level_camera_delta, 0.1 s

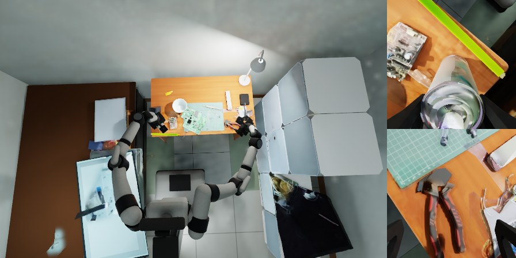R 315 1373 303, -46 79 40, 54 -11 83, 89. L -235 1352 297, 11 98 -13, -76 0 -65, 50. Camera 1465, 0 98 19, 100 0 0

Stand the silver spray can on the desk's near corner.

R525509479490507504501 L500500500500500500457
